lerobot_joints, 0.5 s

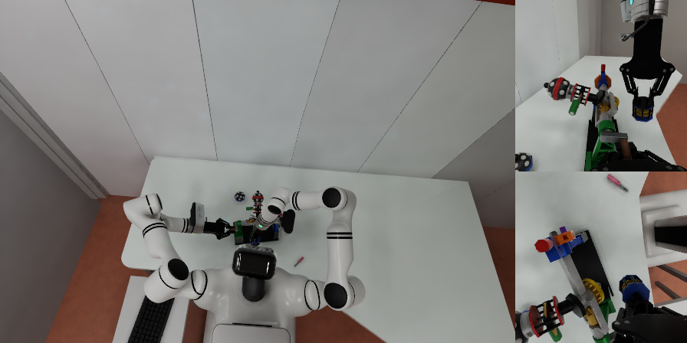R joints 107 80 2 88 -55 40 169, 259 27 180, -6 24 -97, -98 15 10, 20. L joints -63 -75 43 -73 -68 -69 -188, 291 119 148, 16 -86 -49, -98 -19 0, 12. Camera -161 6 1423, 51 2 -86, 8 -100 3
{"right_j1.pos": 107.4, "right_j2.pos": 80.1, "right_j3.pos": 1.9, "right_j4.pos": 88.4, "right_j5.pos": -54.5, "right_j6.pos": 39.8, "right_j7.pos": 169.5, "right_grip.pos": 32, "left_j1.pos": -62.8, "left_j2.pos": -74.9, "left_j3.pos": 43.4, "left_j4.pos": -72.9, "left_j5.pos": -68.1, "left_j6.pos": -68.8, "left_j7.pos": -187.8, "left_grip.pos": 20}

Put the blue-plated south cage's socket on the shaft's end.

{"right_j1.pos": 111.0, "right_j2.pos": 74.0, "right_j3.pos": 2.2, "right_j4.pos": 84.9, "right_j5.pos": -45.5, "right_j6.pos": 46.0, "right_j7.pos": 174.1, "right_grip.pos": 0, "left_j1.pos": -62.3, "left_j2.pos": -75.2, "left_j3.pos": 43.3, "left_j4.pos": -72.2, "left_j5.pos": -68.0, "left_j6.pos": -69.4, "left_j7.pos": -187.8, "left_grip.pos": 43}
